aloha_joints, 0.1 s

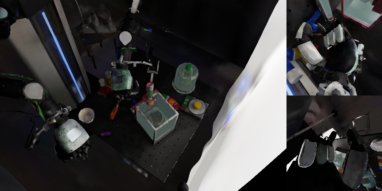R joints -21 -28 38 -71 -39 5, 393 -347 121, 3 21 -98, -99 13 0, 32, tips 40 103 69, 45 44 74, 24 75 5, 38 75 -8, 53 71 -22. L joints 26 -76 52 89 11 12, 388 -12 29, -3 -1 -100, 40 -92 0, 19, tips 22 -94 74, 22 -48 75, 16 -73 12, 32 -74 0, 49 -73 -10. Camera 724 -396 902, -28 41 -87, 82 57 0
[0.455, -1.332, 0.910, 1.557, 0.189, 0.214, 0.20, 0.022, -0.094, 0.074, 0.022, -0.048, 0.075, 0.016, -0.073, 0.012, 0.032, -0.074, 0.000, 0.049, -0.073, -0.010, -0.367, -0.483, 0.664, -1.234, -0.686, 0.087, 0.33, 0.040, 0.103, 0.069, 0.045, 0.044, 0.074, 0.024, 0.075, 0.005, 0.038, 0.075, -0.008, 0.053, 0.071, -0.022]

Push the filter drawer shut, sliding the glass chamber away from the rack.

[0.455, -1.387, 0.938, 1.629, 0.259, 0.233, 0.00, 0.022, -0.094, 0.074, 0.022, -0.048, 0.075, 0.016, -0.073, 0.012, 0.032, -0.074, 0.000, 0.049, -0.073, -0.010, -0.367, -0.483, 0.664, -1.234, -0.686, 0.087, 0.39, 0.040, 0.102, 0.069, 0.045, 0.045, 0.074, 0.024, 0.075, 0.005, 0.038, 0.075, -0.008, 0.053, 0.071, -0.022]
